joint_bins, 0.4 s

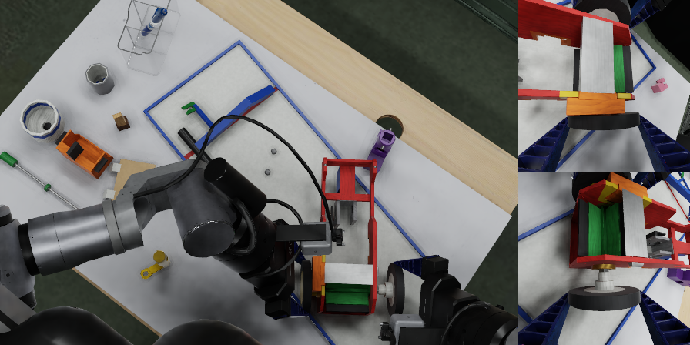R joints -50 -49 77 -69 55 -36 -46, 350 -117 55, -2 66 -75, 75 51 43, 84. L joints -12 24 -33 -96 51 59 111, 269 2 59, 10 -63 -77, -77 -54 35, 84. Camera 146 -2 1197, 19 14 -97, 59 -81 0

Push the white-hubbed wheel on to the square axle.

127 127 131 122 131 133 134 107 128 128 128 128 128 128 128 107
